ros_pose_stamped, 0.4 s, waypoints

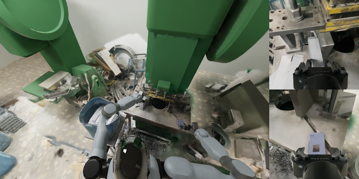R 443 -544 66, 61 6 -79, 9 -100 0, 85. L 730 -94 132, 47 -27 -84, -50 -87 1, 37. Camera -69 -19 1238, 67 2 -74, 1 -100 -2
right_pose: {position: {x: 0.4433, y: -0.5440, z: 0.0657}, orientation: {x: -0.944, y: -0.044, z: -0.326, w: 0.017}}
right_gripper: {position: 0.0845}
left_pose: {position: {x: 0.7296, y: -0.0937, z: 0.1315}, orientation: {x: 0.928, y: -0.245, z: 0.270, w: 0.074}}
left_gripper: {position: 0.0372}

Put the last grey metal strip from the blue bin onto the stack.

right_pose: {position: {x: 0.4430, y: -0.5441, z: 0.0657}, orientation: {x: -0.944, y: -0.044, z: -0.326, w: 0.017}}
right_gripper: {position: 0.0852}
left_pose: {position: {x: 0.7489, y: -0.0957, z: 0.1220}, orientation: {x: 0.929, y: -0.239, z: 0.273, w: 0.070}}
left_gripper: {position: 0.0261}
